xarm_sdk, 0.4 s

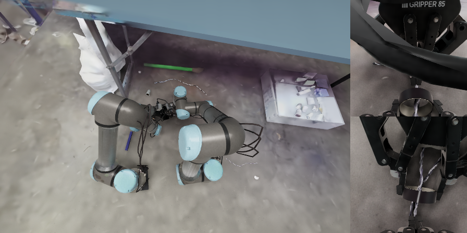R 456 -102 37, 0 0 -100, 98 18 0, 2. L 455 -51 23, 3 -82 -57, -100 -4 0, 44. Camera -12 22 1068, 39 -9 -92, -12 -99 5
right.set_servo_cartesian([456.0, -101.9, 36.5, 179.7, 0.1, 100.2])
right.set_gripper_position(23)
left.set_servo_cartesian([455.0, -50.9, 23.4, 179.6, -55.0, -87.1])
left.set_gripper_position(429)

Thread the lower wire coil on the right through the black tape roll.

right.set_servo_cartesian([456.1, -96.0, 36.2, 179.7, 0.1, 99.7])
right.set_gripper_position(0)
left.set_servo_cartesian([455.0, -50.8, 23.2, 179.5, -55.0, -87.0])
left.set_gripper_position(46)
